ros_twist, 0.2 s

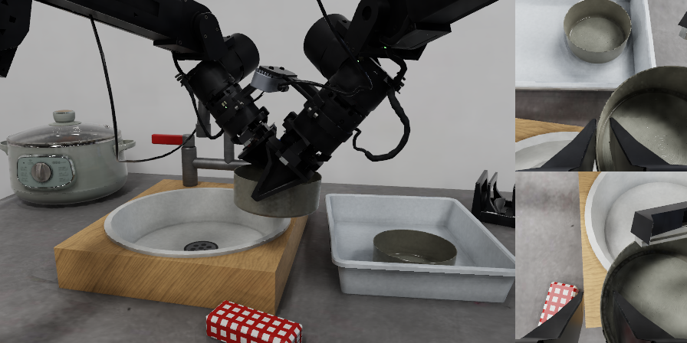R 270 4 156, 6 65 -76, 99 -13 -4, 22. L 381 -9 149, 3 -65 -76, -100 -8 4, 9. Camera -215 -75 311, 95 17 -26, 18 -98 0

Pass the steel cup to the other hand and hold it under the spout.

right_twist: {linear: {x: 0.004, y: -0.004, z: 0.004}, angular: {x: 0.00, y: 0.00, z: -0.02}}
right_gripper: {position: 0.024}
left_twist: {linear: {x: 0.000, y: -0.002, z: 0.002}, angular: {x: -0.01, y: 0.01, z: -0.01}}
left_gripper: {position: 0.000}
